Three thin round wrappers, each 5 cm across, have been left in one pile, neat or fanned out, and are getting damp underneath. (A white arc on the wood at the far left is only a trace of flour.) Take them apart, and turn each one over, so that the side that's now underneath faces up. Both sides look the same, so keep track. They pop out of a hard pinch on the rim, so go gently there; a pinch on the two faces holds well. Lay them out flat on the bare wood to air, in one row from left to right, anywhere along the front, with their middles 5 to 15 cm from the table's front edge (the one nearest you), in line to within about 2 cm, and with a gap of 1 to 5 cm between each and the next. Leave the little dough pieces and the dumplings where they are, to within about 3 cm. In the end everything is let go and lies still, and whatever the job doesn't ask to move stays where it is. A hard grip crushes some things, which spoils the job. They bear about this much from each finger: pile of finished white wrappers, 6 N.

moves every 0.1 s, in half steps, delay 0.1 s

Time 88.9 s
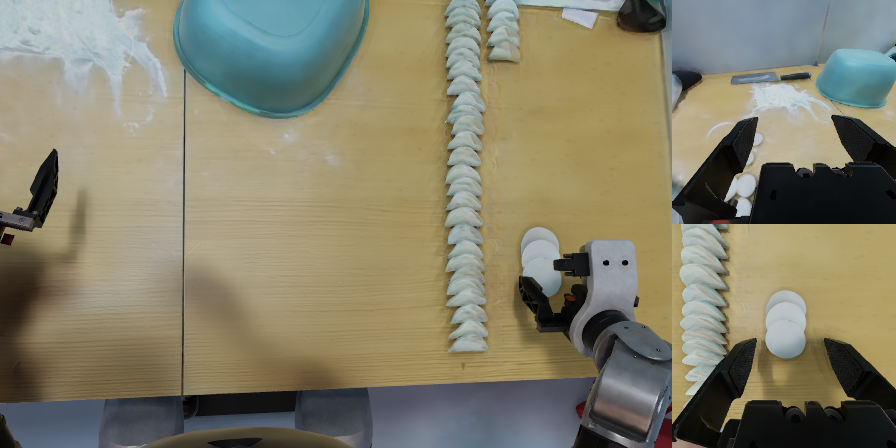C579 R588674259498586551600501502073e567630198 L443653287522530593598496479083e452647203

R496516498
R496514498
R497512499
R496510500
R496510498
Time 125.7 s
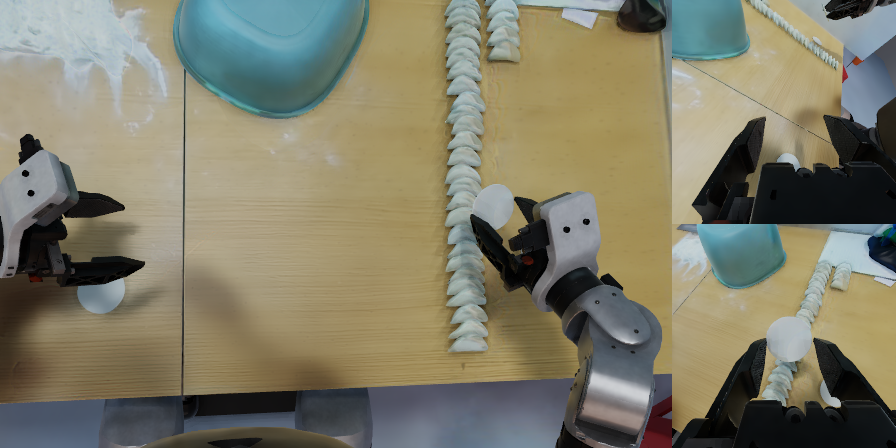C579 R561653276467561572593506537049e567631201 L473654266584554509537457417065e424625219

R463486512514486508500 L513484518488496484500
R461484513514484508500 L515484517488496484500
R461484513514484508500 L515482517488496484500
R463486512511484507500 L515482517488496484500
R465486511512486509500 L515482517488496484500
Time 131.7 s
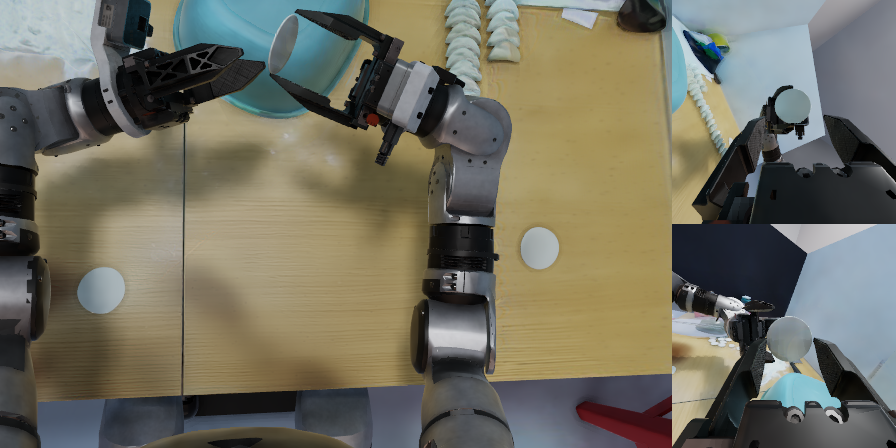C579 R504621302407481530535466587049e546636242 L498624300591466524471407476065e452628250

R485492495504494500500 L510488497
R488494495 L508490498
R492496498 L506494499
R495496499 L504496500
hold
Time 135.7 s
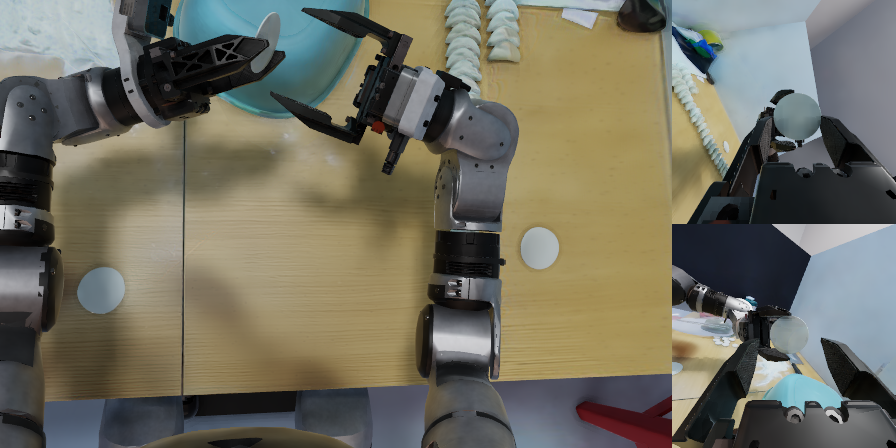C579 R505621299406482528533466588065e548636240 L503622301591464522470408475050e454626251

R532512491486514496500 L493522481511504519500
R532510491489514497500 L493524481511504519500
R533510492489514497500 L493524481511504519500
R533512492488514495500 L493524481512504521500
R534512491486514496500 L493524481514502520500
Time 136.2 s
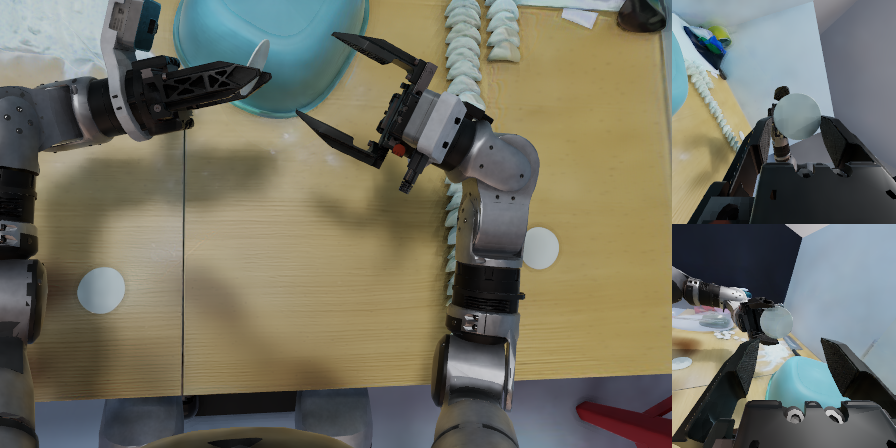C579 R511625297408489538540473587065e552639233 L501626297595474517480407468050e451628249

R533514490486514496500 L492524482513502518500
R534512491487514498500 L493524483513502518500
R534512491488514495500 L493524483511502519500
R534512491488514495500 L492524482512502521500
R536514490486514496500 L492524482512502521500
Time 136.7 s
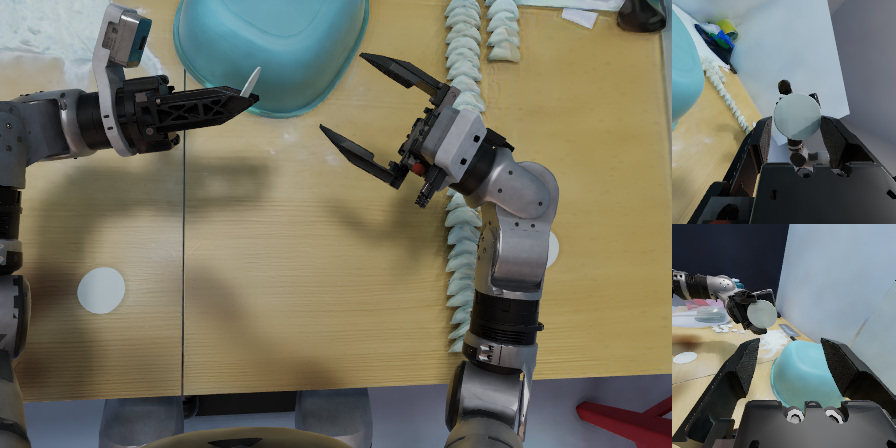C579 R518629295412497548548480586065e556639226 L499630292598484513491409460050e447630246

R536514490486516496500 L490526483512504521500
R536514490486516496500 L491524485513504518500
R534512491488514495500 L490526483513502518500
R536512490488514495500 L490526483513502518500
R538514489486516496500 L490524483512502521500
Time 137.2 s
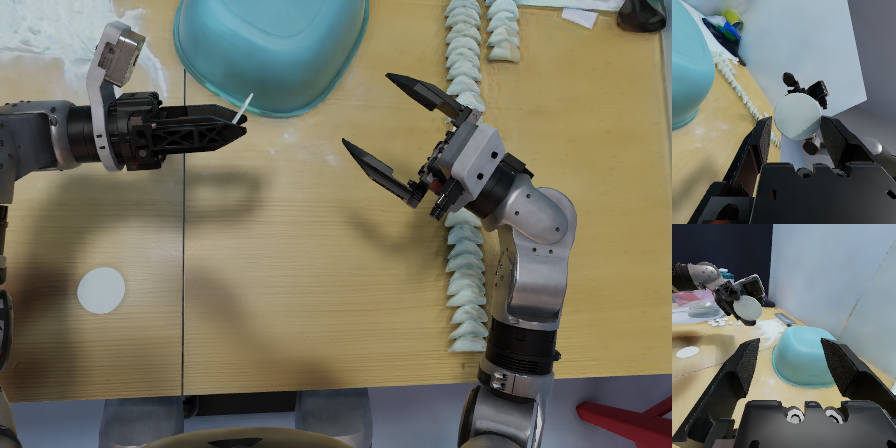C579 R524632293417505556555486582065e558639221 L497634288600495509500412452050e444631243

R538516489485516495500 L489524486512502521500
R536514490485514495500 L489524486513500518500
R536512490487514494500 L488526484513500518500
R538514489486516496500 L486526485513500518500
R540514488486516496500 L486524485514502520500
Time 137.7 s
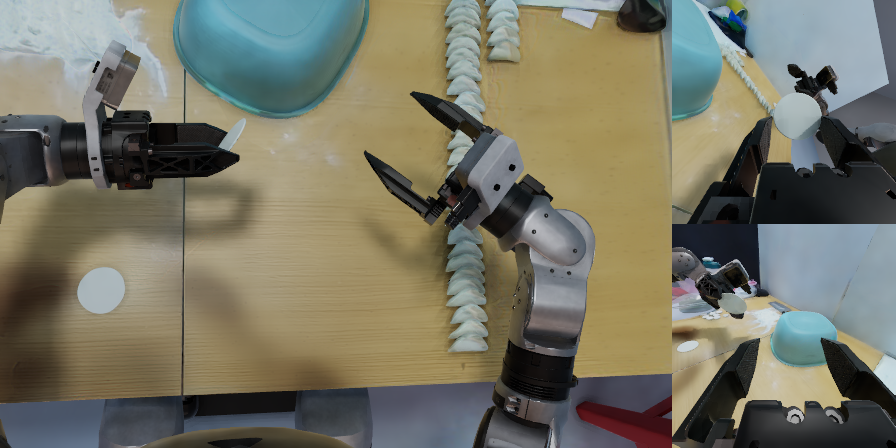C579 R530635290423514563562492578065e561638216 L495639284600506507509417445050e441632240

R540514488485516495500 L487526487514502520500
R538514489487516494500 L487524487511502519500
R537514488487516494500 L487526487511500519500
R540514488485516495500 L487526487512500521500
R541514487485516495500 L486526485514500520500
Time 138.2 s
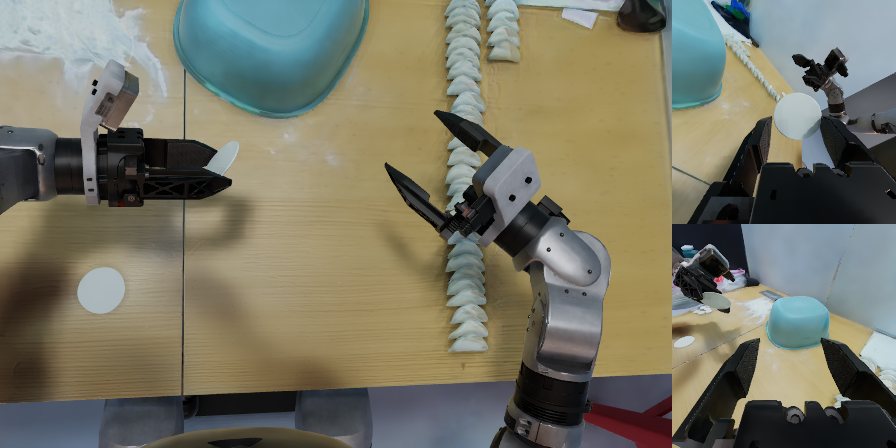C579 R536638288430522567569497573065e563637212 L494642280599517505516423439050e438632237

R541516487485516495500 L485524486514500520500
R539514487488516495500 L486524488513500518500
R539514487487516494500 L487524489513500518500
R541514487485516495500 L484526489514500520500
R541514487484516493500 L483526487515500521500
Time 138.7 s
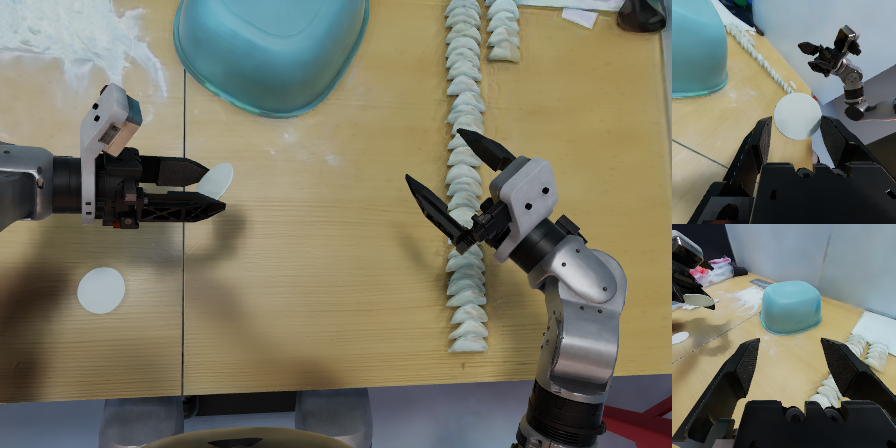C579 R543642286438532571576501565065e564635208 L492647275596529504524431431050e435633233

R543516486484516493500 L483526487515500521500
R539514487487516494500 L487522489513500518500
R540514486487516494500 L485524490513500518500
R540514486485516495500 L482524490513500518500
R542516485484516493500 L481526488514500520500
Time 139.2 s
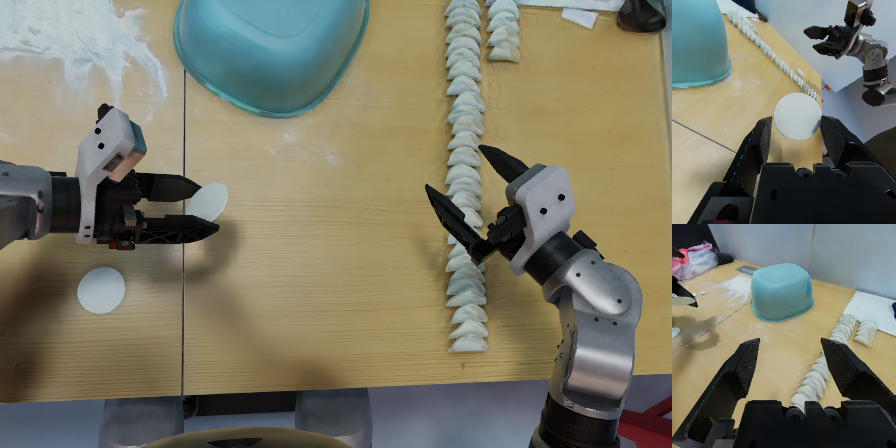C579 R549645283446542573581504558065e566634206 L490651271592539505529441425050e432632229

R542516485484518493500 L483526487515500521500
R542516485487516494500 L485524490514500520500
R542516485487516494500 L483524491514500520500
R542516485484516493500 L482526490514500520500
R545518482484518493500 L481526488514500520500
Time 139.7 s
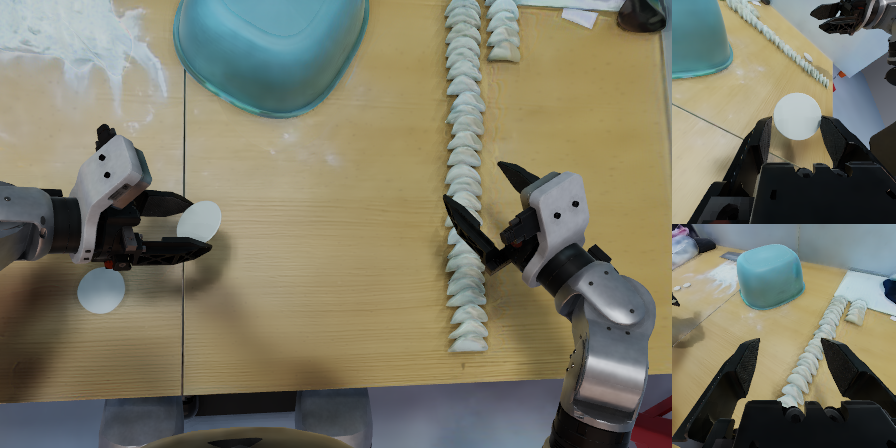C579 R554648281453549573586506551065e567632204 L488655268587548506533450420050e430632225

R545518482484518493500 L481524488514500520500
R542516485485516495500 L482524490514500520500
R542518485484516493500 L482524490514500520500
R544520483484518493500 L482524490514500520500
R545522482484518493500 L481526491514500520500
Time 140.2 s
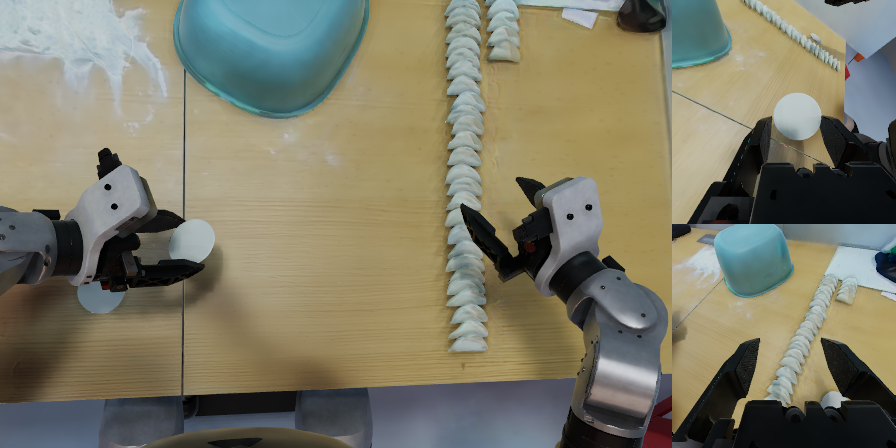C579 R561652279462559571591508541065e568630203 L486659263581558509537462415050e428631221

R547520481485518490500 L481526491516500519500
R549520480485518490500 L481526491516500519500
R540514486489514493500 L484518496511498514500
R540516486489514493500 L485516495511498514500
R544520483488516491500 L484518493512500516500
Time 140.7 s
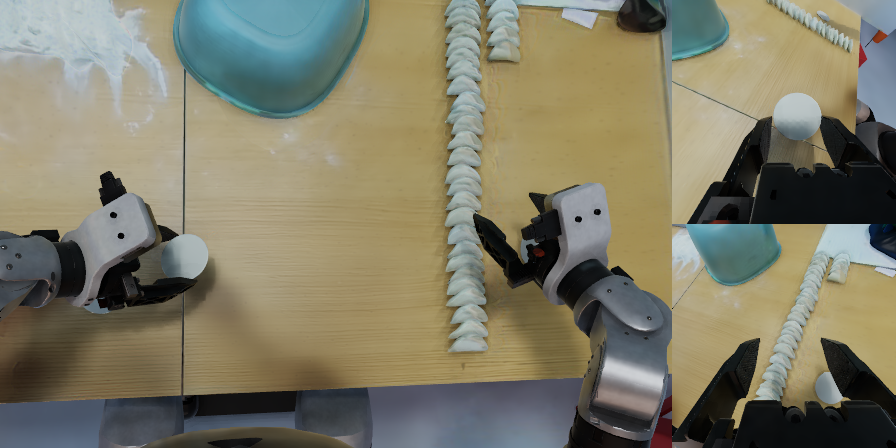C579 R565655277468565569593509534065e569629203 L485663260576564512538472412050e427630217

R547522481485518490500 L479524489511500519500
R547524481485518490500 L481524491514500520500
R547524481483518491500 L482524490513500518500
R539520484487514494500 L484518493512500516500
R539520484489514493500 L484518496511500514500
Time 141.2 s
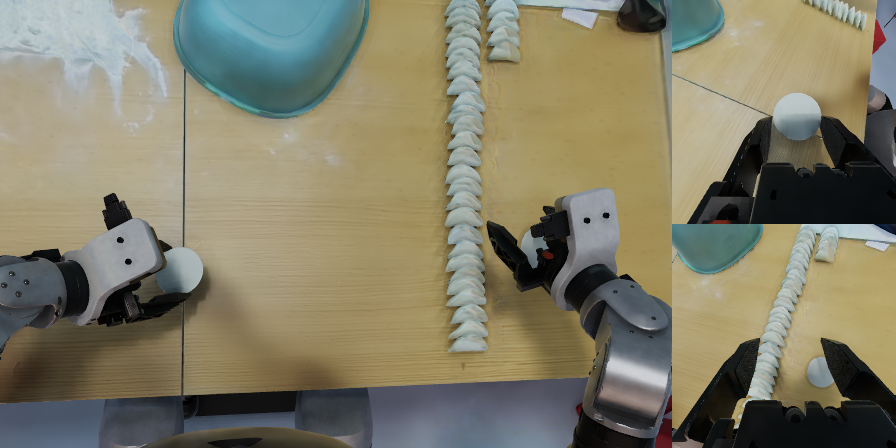C579 R571660274477573565597508525065e570629203 L483666257569571516539483410050e426629214

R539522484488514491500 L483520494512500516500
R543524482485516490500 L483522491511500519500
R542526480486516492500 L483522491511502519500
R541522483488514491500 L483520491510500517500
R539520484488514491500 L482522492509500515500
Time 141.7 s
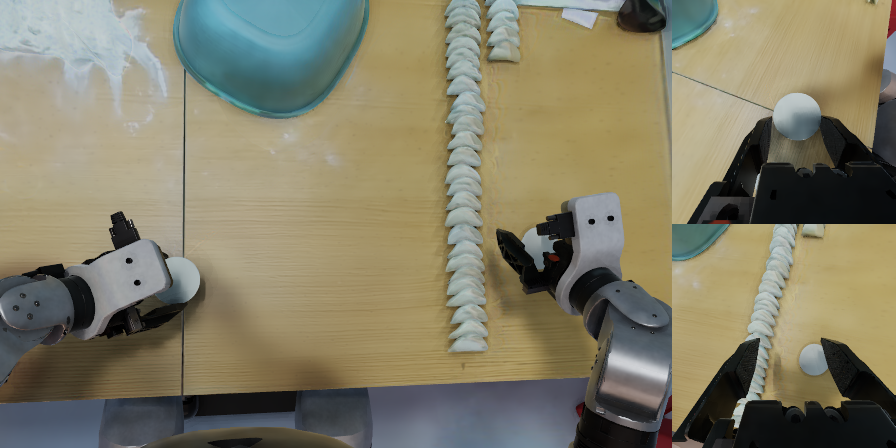C579 R576664272483577561598507518065e570628204 L482669255563575519539491408050e425628212

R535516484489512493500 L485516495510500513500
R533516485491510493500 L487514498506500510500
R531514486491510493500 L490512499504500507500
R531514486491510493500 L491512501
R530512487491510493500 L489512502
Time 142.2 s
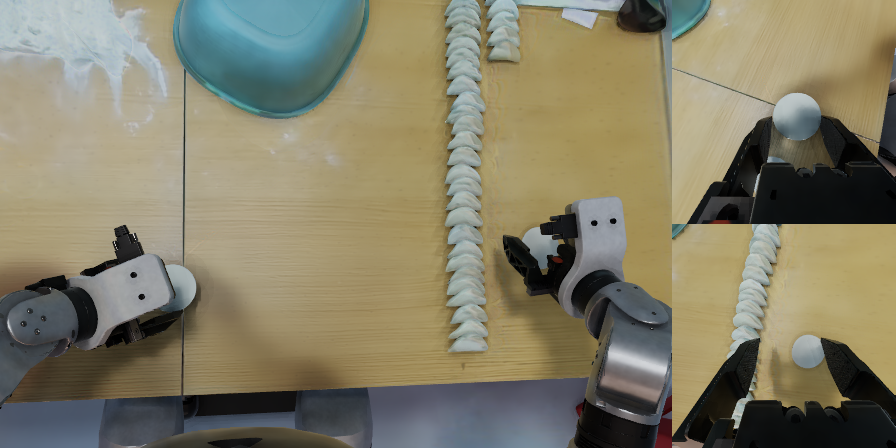C579 R579667271488581557599506512065e570628204 L481671253560577521538496408050e425628211

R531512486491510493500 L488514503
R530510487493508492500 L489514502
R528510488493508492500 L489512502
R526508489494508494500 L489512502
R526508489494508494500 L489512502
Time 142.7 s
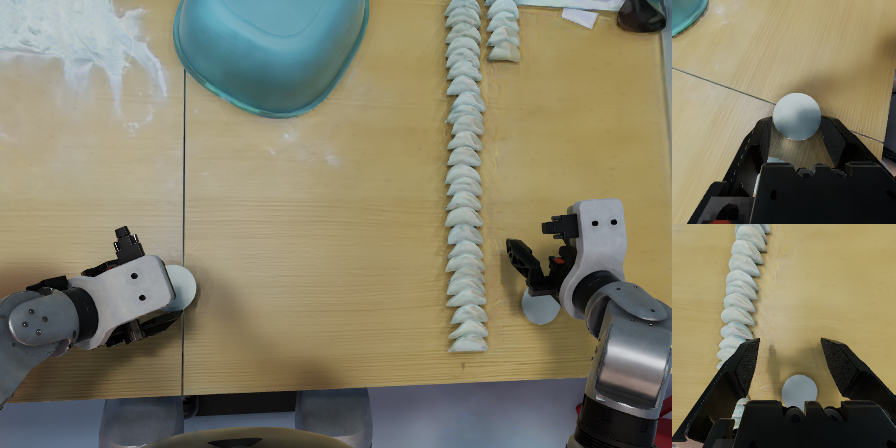C579 R581670270491583555599505509065e570628205 L481673253559577521538497407050e425628211

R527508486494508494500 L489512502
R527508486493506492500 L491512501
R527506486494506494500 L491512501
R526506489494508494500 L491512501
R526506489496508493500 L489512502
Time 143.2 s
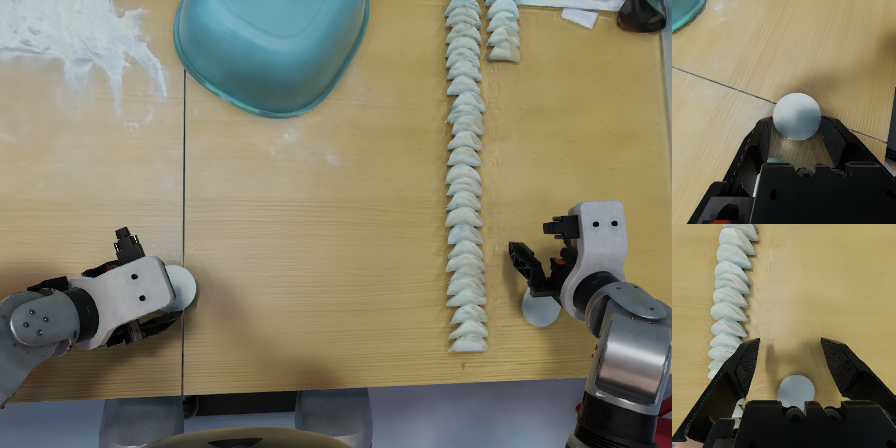C579 R583672269493585552600505506065e570628206 L481674253559578521538497408050e425628210

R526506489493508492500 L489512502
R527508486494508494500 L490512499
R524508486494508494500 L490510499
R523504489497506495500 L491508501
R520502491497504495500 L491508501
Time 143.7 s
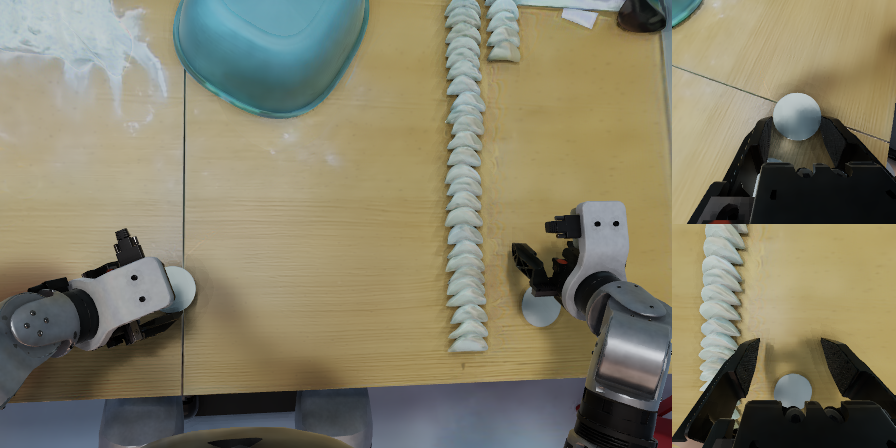C579 R585673268495586551600503504065e570629206 L481674253559577521538497408050e425628210

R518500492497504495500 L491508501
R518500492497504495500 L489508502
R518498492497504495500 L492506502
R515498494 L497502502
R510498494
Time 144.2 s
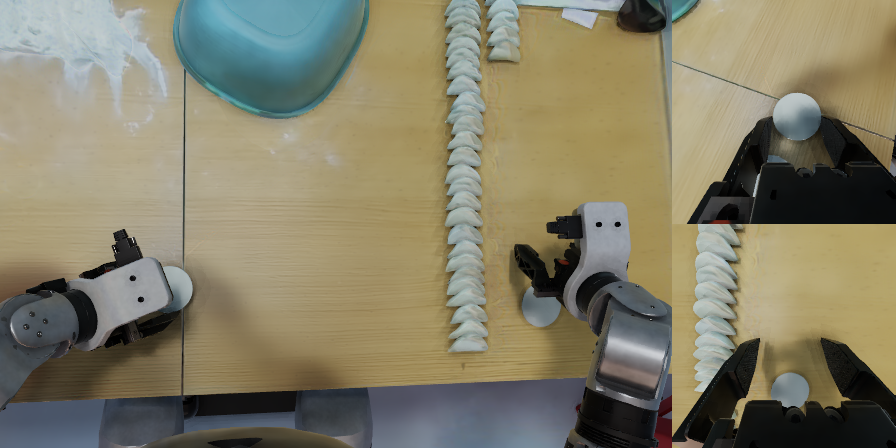C579 R586673268497587550600502503065e570628206 L480675253558578522539498408050e425628210

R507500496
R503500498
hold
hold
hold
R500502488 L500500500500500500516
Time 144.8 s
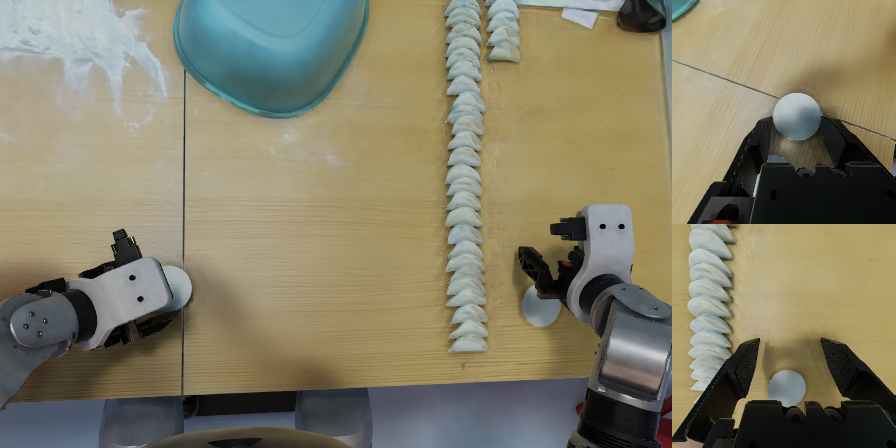C579 R587673267498587550600501502065e570628205 L479675253558578522539498408050e425628210

R500504477 L500500500500500500516
R499502470 L500500500500500500510
R497502472
R496500477
R496502477
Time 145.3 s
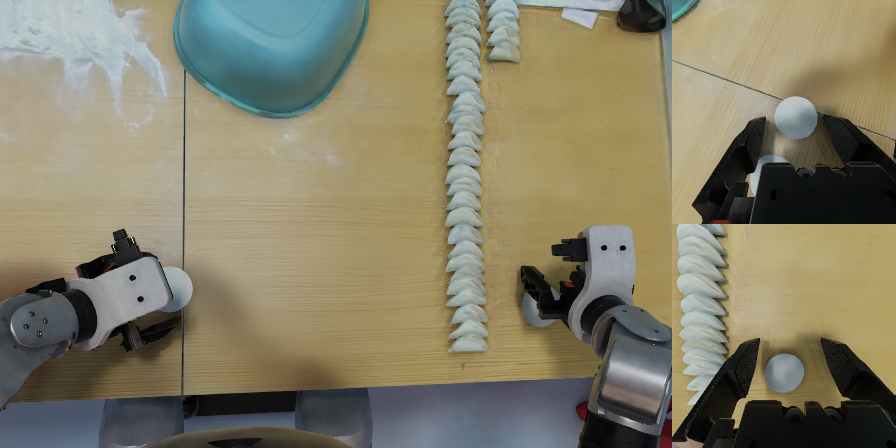C579 R588674261499588548600501501065e570628201 L479675253558578522539498408065e425628210

R496502477
R496502474
R496502474
R496502477
R497502483
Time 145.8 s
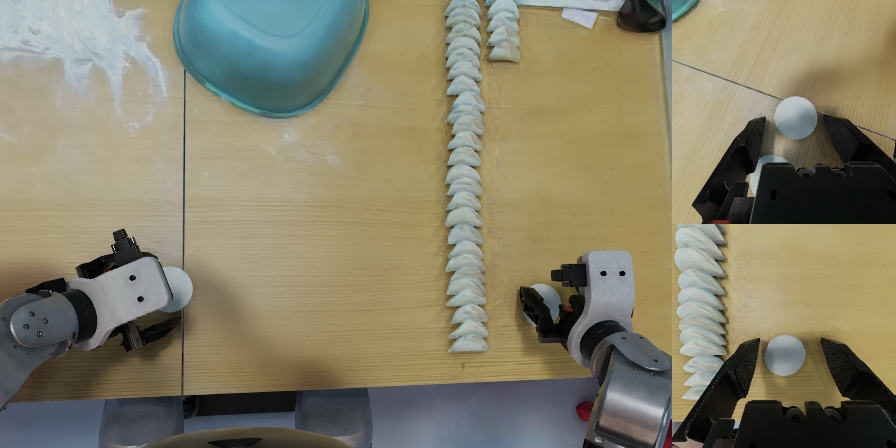C579 R587675255499587549600501502065e568627195 L479675253558578522539498408065e425628210

R497504488 L500496500
R499508487 L500492500
R498510485 L500490500
R498510485 L499490498
R497510488 L499492498
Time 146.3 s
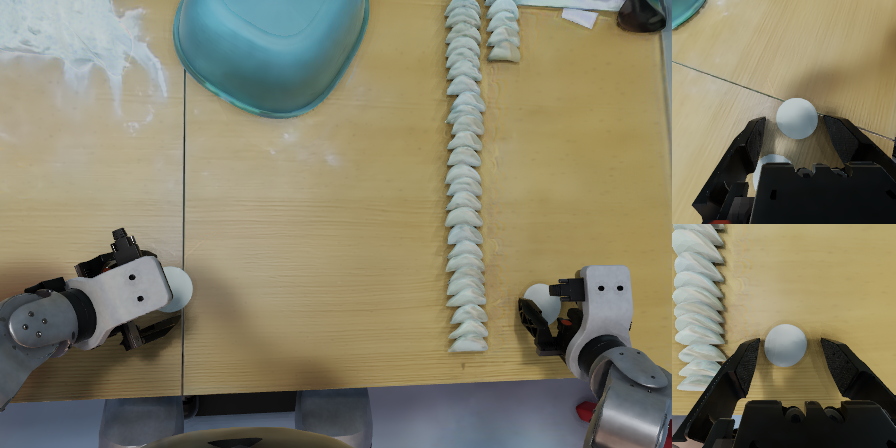C579 R587676252498587550600501502065e567627192 L479674254557579523539499408065e425628210

R498506492 L501490497
R497506495 L501490497
R497506495 L501488497
R497506495 L501488497
R497506495 L499488498
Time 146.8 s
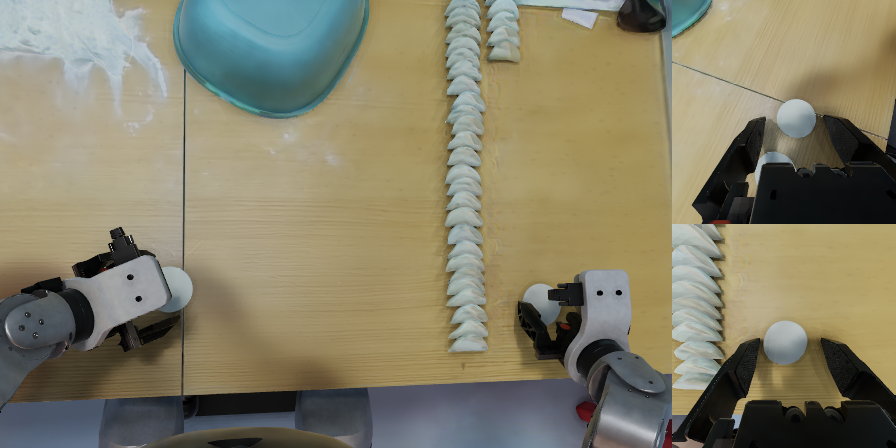C579 R588677252499586551600500502065e566627191 L479672253557579523539499408065e424628210

R497506495 L500488500
R498506497 L500488500
R496506498 L502488499
R497504499 L501488497
L502488499
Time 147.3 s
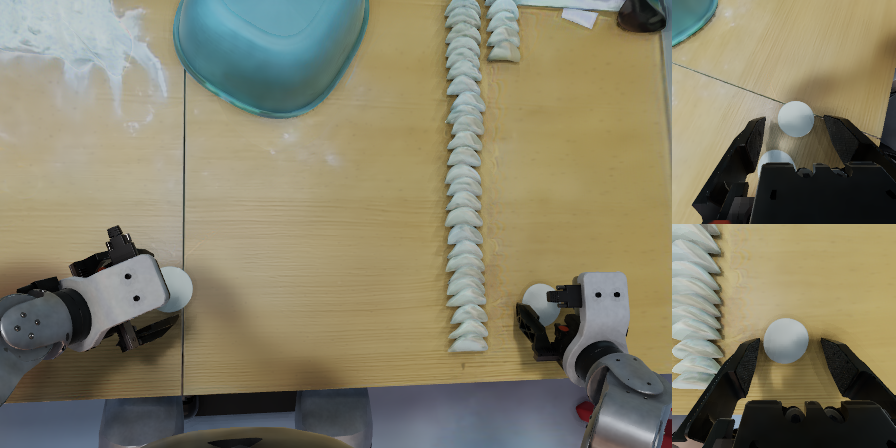C579 R587678251498587550600501502065e566627191 L479670254557579524539499408065e424627210

L500488500
R500502500 L500490500e491486508
L499492498e491486508
L501496497
L505498497
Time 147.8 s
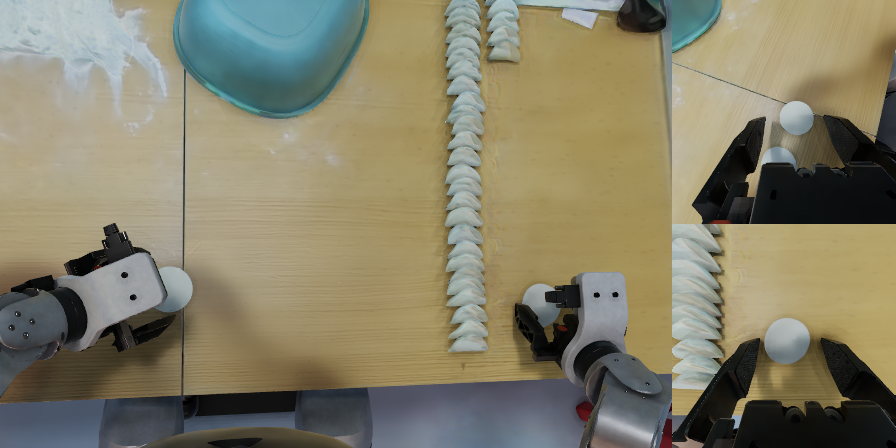C579 R587678251498587550600501502065e566627191 L479668254557579524539499408065e423625211

hold
hold
hold
hold
hold
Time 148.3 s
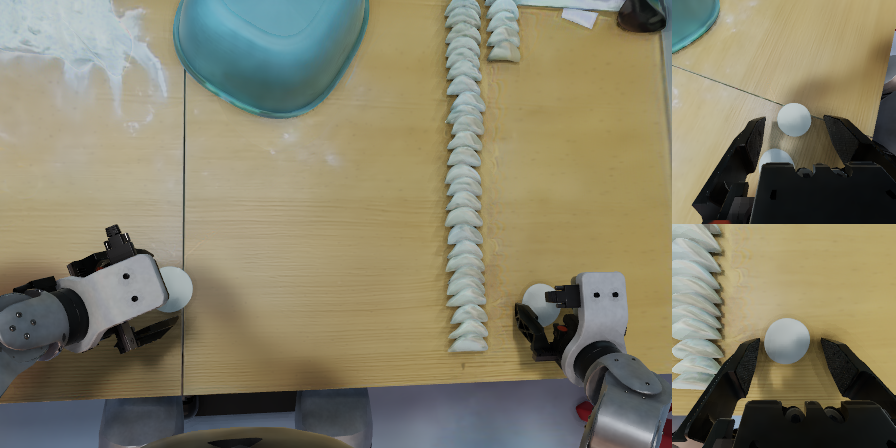C579 R587678251498586550600501502065e566627191 L479668253558578523539498408065e423625211

hold
R499502498
R498502497
R497502495
R497502495
R498502497499500503483
R498502497499500503483
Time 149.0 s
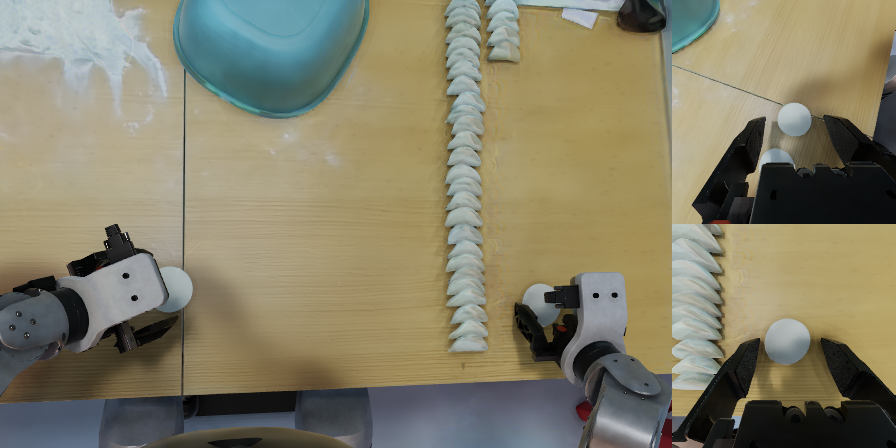C579 R587678251498586551600501503060e565627191 L479668253558579523539498408065e423625211

R500502496498500501489
R500502496
R500502496
R500502496
R500502496
R500502496
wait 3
R499494498
R499486498
R497468502
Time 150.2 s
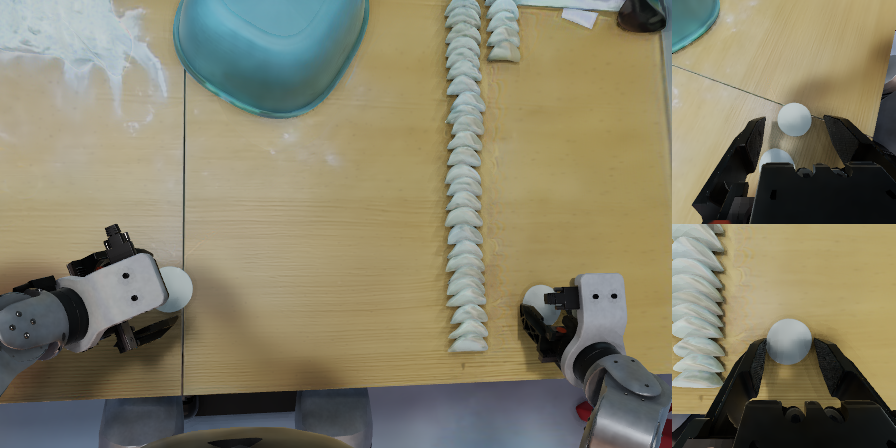C579 R587678250498587549600501503050e566627191 L479668253558579523539498408065e423625211

R493452509
R483434522506500499500
R472430528509500499500
R479448524506498499500
R491470519506498499500
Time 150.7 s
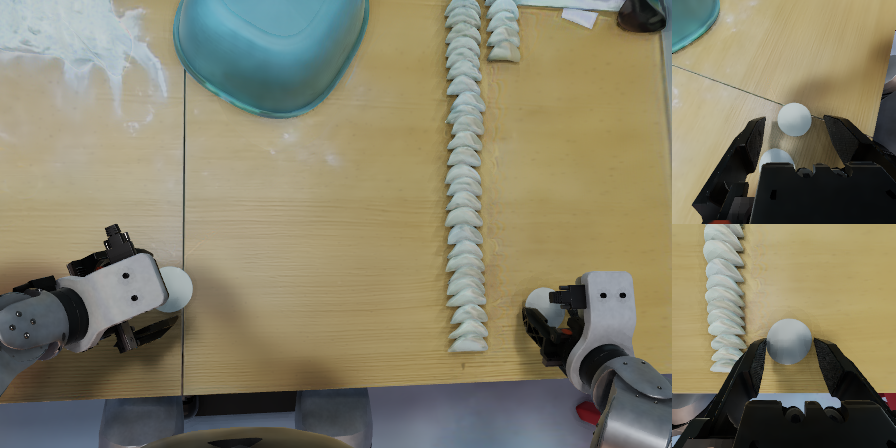C579 R583669250497588548600502501050e567625190 L479668253558579523539498408065e423625211

R500484516506498499500
R501488513508498498500
R501488513508498498500
R500488516508498498500
R501490513506498499500
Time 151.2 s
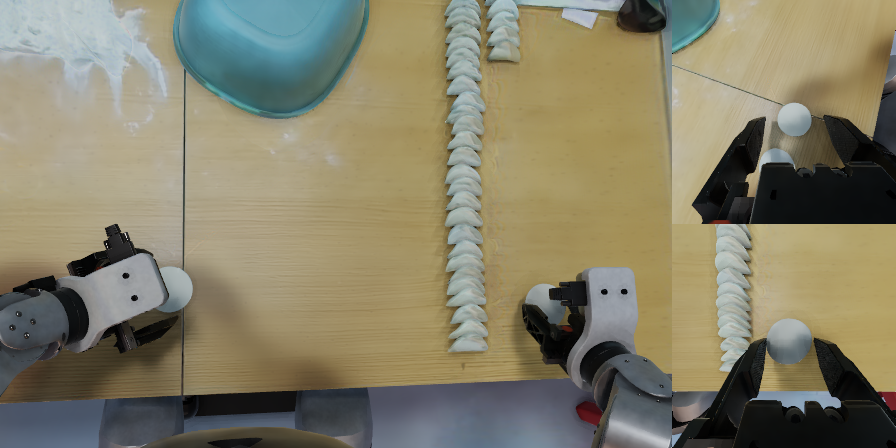C579 R583668251498588548600502502050e567625191 L479668253558579523539498408065e423625211

R500494507
R500496504
hold
hold
hold
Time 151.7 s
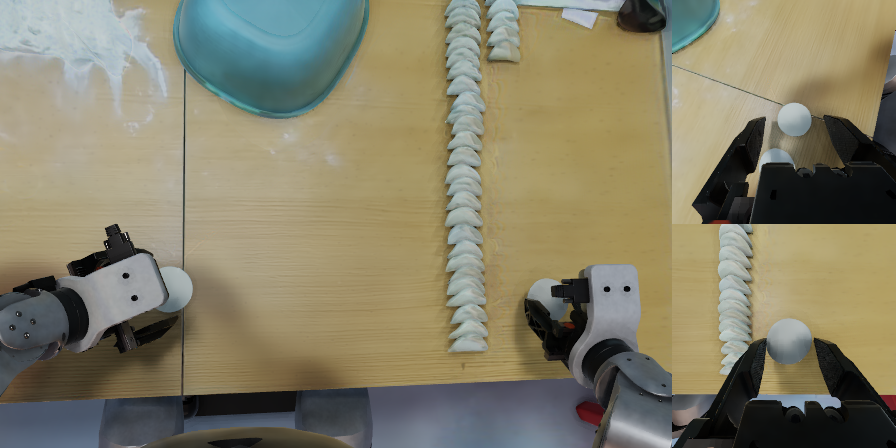C579 R583667252498586550600501502050e567625191 L479668253558579523539498408065e423625212

R491496505504496502500 L503494505497498495500
R481490511509492504500 L506488510494498490500
R473484518513488506500 L506484515492496486500
R472484519516488507500 L509482515491496485500
R474486515513490506500 L509484515491498485500
R472486516513490506500 L509484515489498486500
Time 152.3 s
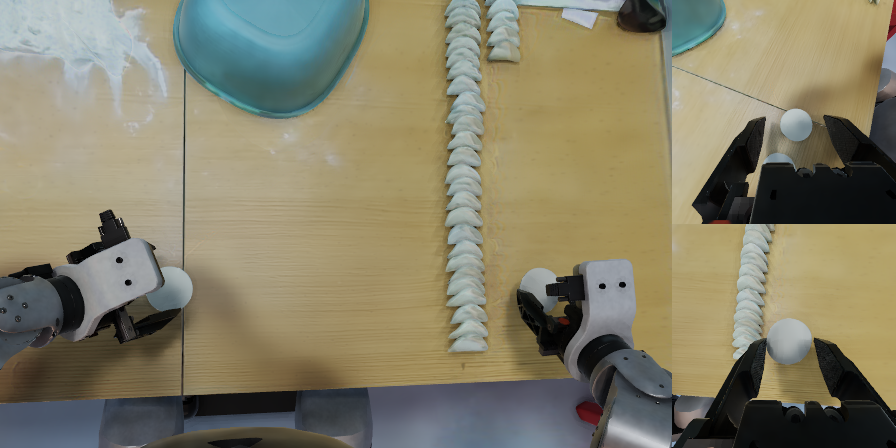C579 R578664256491581557599504509050e566626191 L480665256563575520540490409065e423626213

R472486516512488505500 L509484515489496486500
R471486517513488506500 L509482515488496484500
R471484517515486505500 L508484514488496484500
R471486517513488506500 L506484515491496485500
R471486517513488506500 L509482515492496486500
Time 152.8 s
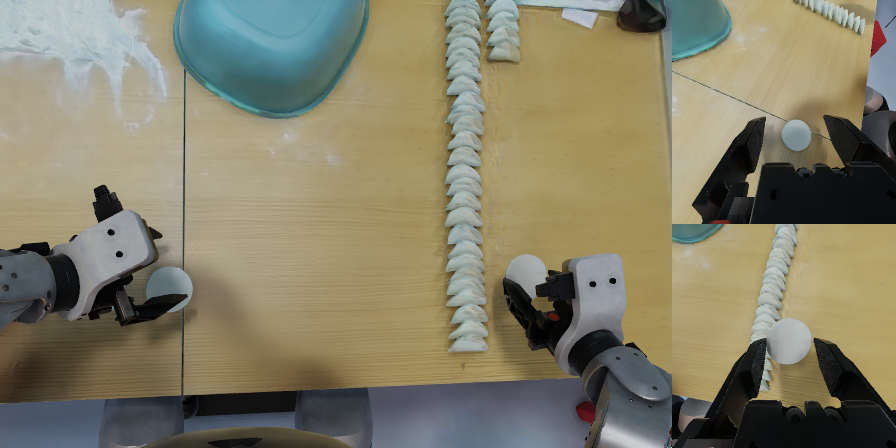C579 R573660259484575564598506518050e565627190 L482662259571569515540479411065e424627217

R470486516513488506500 L507482517492496486500
R468486517514486508500 L508482518489498486500
R466486518514486508500 L507482517488498484500
R468488517514486508500 L507482517489496486500
R468488517513486506500 L508484514489496486500
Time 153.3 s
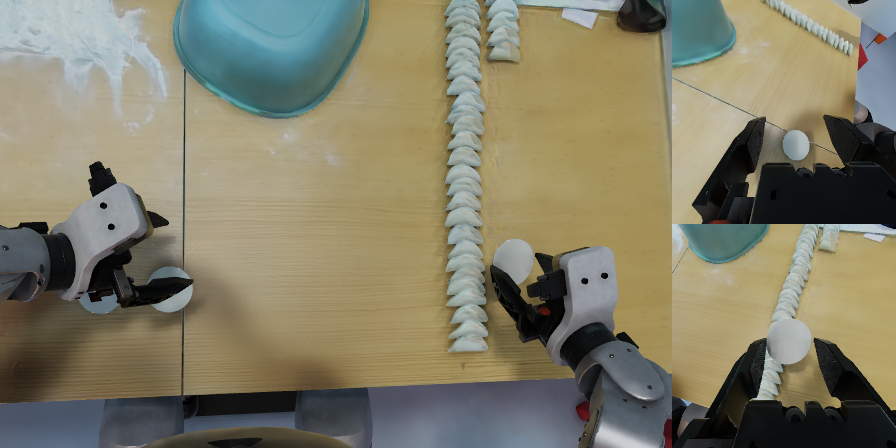C579 R568657263476569569596507526050e564628190 L483659262576564512539470413065e426628219

R466486518513486506500 L507482517491496485500
R465486519514486508500 L507480517490496483500
R464486517512486509500 L508480518490496483500
R467488515511486507500 L507480517491498485500
R467488515511486507500 L507480517491498485500
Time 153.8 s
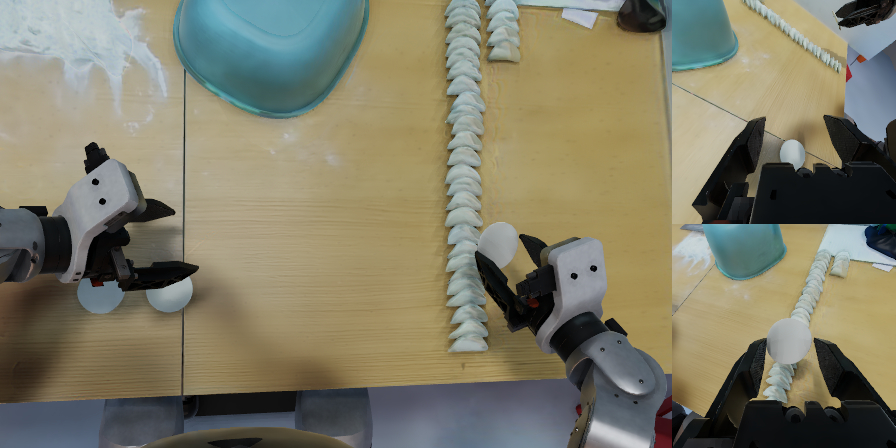C579 R563654267468560573593508535050e563630191 L485656265582556510538459417065e427629222

R465488516514486508500 L507480517491498485500
R465488516514486508500 L510478517491496485500
R465488516512486509500 L508478518491496485500
R467488515511488507500 L509480515491496485500
R467490515512488509500 L507480517491498485500
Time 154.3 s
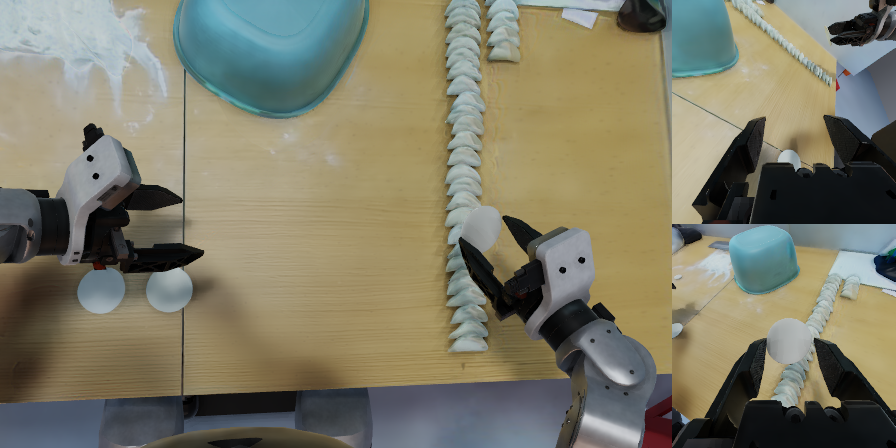C579 R556650271458551575589507544050e562632193 L486653269587548508535449421065e429630226

R464488514512486509500 L508478518490498483500
R465486516514484508500 L508478518490498483500
R465486516514486508500 L509478515488496484500
R467488515511486507500 L509480515491496485500
R467490515511486507500 L509476515491498485500
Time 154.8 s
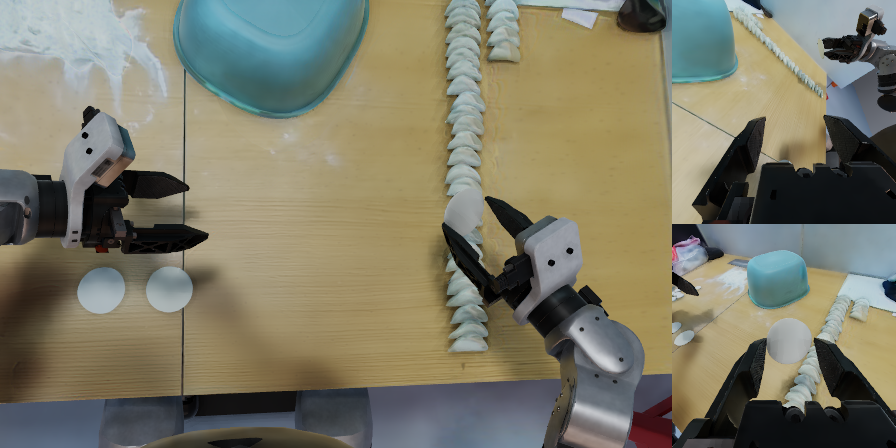C579 R550646274450541576585506553050e561634196 L488650272592540506531440426065e431630229

R467490515511486507500 L508476518491498485500
R467488515513486506500 L508476518490498483500
R464488514513486506500 L510476517490498483500
R466490513511486507500 L509476515493498483500
R467490515511486507500 L509476515493498483500
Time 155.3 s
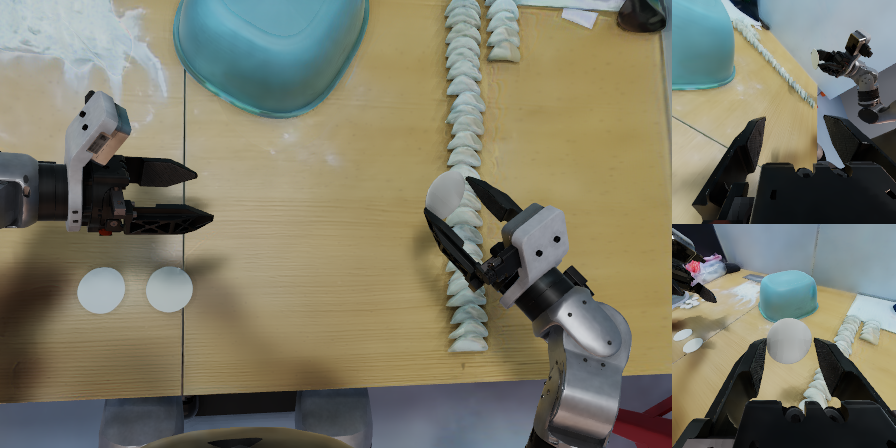C579 R544643278441531575579504561050e561636199 L489647276595531506526432431065e433631232

R467488515513486506500 L510476517492498482500
R467488515513486506500 L509474520490498483500
R465488516513486506500 L508474518490498483500
R467490515512486505500 L509476515491498485500
R466490513513486506500 L509474515492498482500
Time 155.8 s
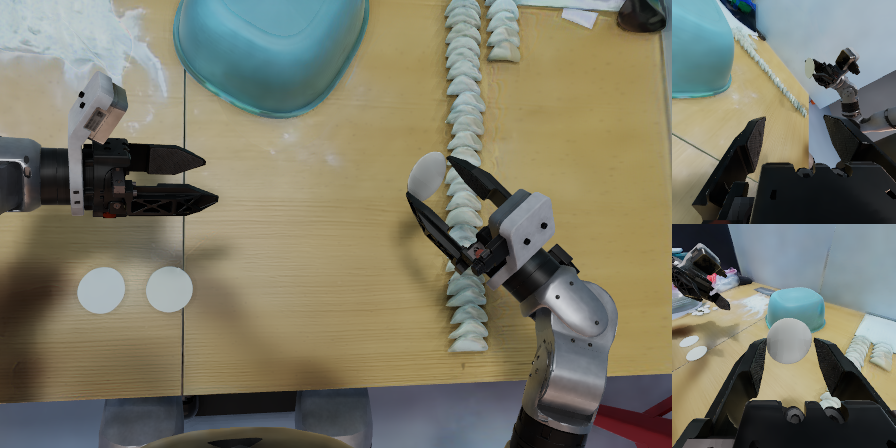C579 R539640281434521572574501567050e560638203 L491644279597522506521425437065e435631235

R466490513513486506500 L510472517492498482500
R464486514513486506500 L508472518492498482500
R463486515513484506500 L510472517492498482500
R464488514512484505500 L509474515493498483500
R464488514513486506500 L509472515492498482500
